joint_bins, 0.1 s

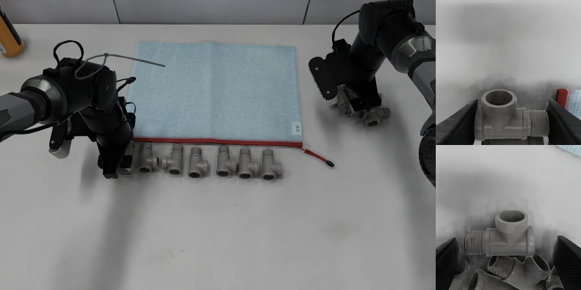R joints 10 141 -117 -3 66 -102, 503 -239 27, 8 0 -100, 94 34 8, 76. L joints -19 119 -77 -3 51 -108, 367 169 22, 0 -5 -100, 100 2 0, 54. Camera 38 -5 703, 46 1 -89, 2 -100 0

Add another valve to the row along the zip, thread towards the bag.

128 128 128 128 128 128 195 128 128 128 128 128 128 32
